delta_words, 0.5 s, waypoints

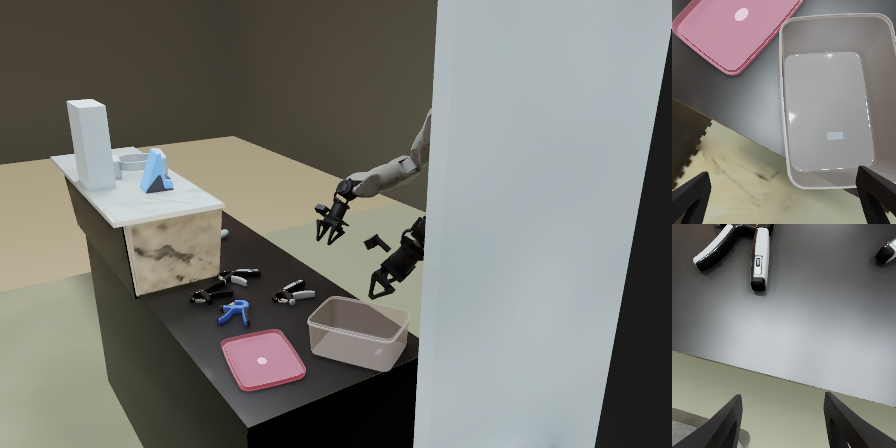R -44 808 2041, -42 77 -47, -74 1 67, 52. L 112 675 1373, -51 82 26, 47 0 88, 89. Base. Head 0 55. Camera 937, 0 34 94, 100 0 0

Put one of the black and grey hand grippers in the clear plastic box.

R right 0 tipaway 0 close 1 L right 0 B523510500 E500501
